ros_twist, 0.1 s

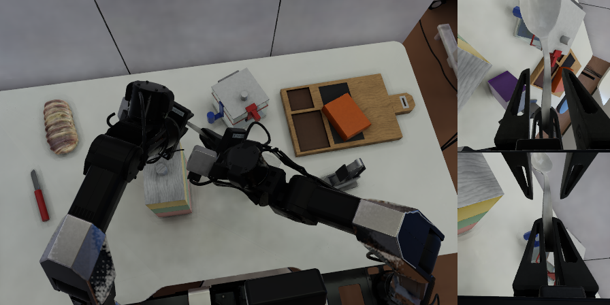R 357 71 215, 78 50 -37, 61 -49 62, 11. L 391 106 210, 49 -42 -76, 58 -49 65, 33. Camera 71 65 922, 32 -5 -95, -15 -99 0

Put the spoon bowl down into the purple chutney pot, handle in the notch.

right_twist: {linear: {x: 0.000, y: 0.000, z: 0.000}, angular: {x: 0.00, y: 0.00, z: 0.00}}
right_gripper: {position: 0.000}
left_twist: {linear: {x: -0.061, y: 0.042, z: 0.076}, angular: {x: 0.02, y: 0.03, z: 0.00}}
left_gripper: {position: 0.033}
